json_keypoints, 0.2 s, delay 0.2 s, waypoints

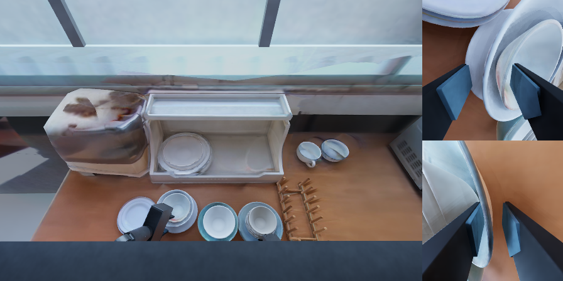R 221 -193 27, 65 7 -76, -75 -8 -65, 22. L 292 159 49, 43 -19 -88, 80 -38 47, 47. Base. Camera 73 1 827, 62 -1 -79, 0 -100 1
{"right": {"points": [143.1, -202.3, 118.1, 236.7, -191.6, 40.8, 205.3, -195.1, 13.5]}, "left": {"points": [240.5, 182.4, 155.1, 318.3, 146.7, 64.6, 264.7, 172.1, 33.3]}, "base": [0.0, 0.0, 0.000]}

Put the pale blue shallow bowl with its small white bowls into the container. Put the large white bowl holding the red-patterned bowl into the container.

{"right": {"points": [144.8, -202.4, 119.7, 230.5, -192.6, 35.7, 215.4, -194.2, 22.6]}, "left": {"points": [239.5, 182.3, 154.4, 300.0, 154.8, 53.8, 281.2, 163.7, 42.9]}, "base": [-0.4, -0.3, 0.001]}
